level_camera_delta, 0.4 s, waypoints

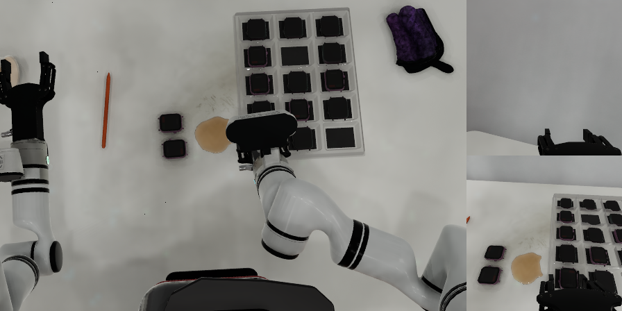R 47 976 256, -7 85 52, 99 -1 14, 45. L -348 892 368, -13 1 99, 97 -19 13, 62. Camera 1033, 0 97 23, 100 0 0

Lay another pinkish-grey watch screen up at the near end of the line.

R510506506500510500499
